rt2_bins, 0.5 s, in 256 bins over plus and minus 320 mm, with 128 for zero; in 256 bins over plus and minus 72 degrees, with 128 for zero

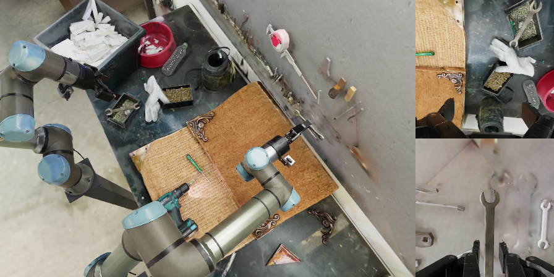R 927 -128 321, 100 5 7, 7 -2 -100, 28. L 376 360 422, 48 -2 -88, -1 100 -3, 88. Camera 392 -245 1210, 19 30 -93, 84 -55 0

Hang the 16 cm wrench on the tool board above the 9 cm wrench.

0 129 126 120 128 132 121 255 128 128 128 128 128 128 0
